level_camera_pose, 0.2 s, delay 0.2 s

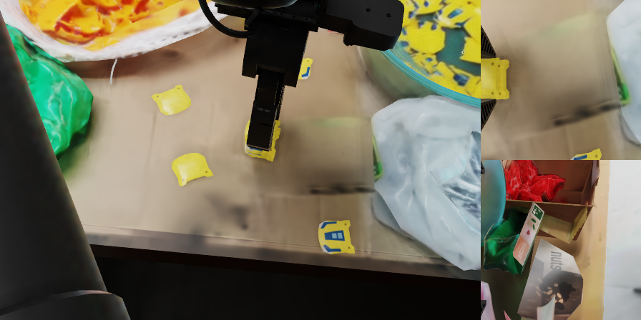R 518 415 516, -30 24 93, 95 -1 31, 108. L 71 665 480, 0 100 0, -23 0 -97, 40. Camera 702, 5 84 54, 100 -6 0
R630604379470524593595499531108 L518666370500600500477500403040

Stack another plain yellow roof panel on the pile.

L518668370500600500477500403029
